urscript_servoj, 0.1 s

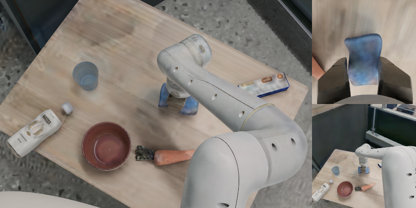R joints 6 49 34 79 -28 62 -39, 613 -42 69, 0 0 -100, 99 -12 0, 53. Camera 150 -72 1332, 32 7 -94, 21 -98 0
servoj([0.0998, 0.8624, 0.5903, 1.3755, -0.4904, 1.0849, -0.6755])
rq_move(149)

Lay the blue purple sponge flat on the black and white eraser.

servoj([0.0310, 0.9012, 0.5444, 1.2555, -0.4616, 1.1447, -0.9665])
rq_move(230)
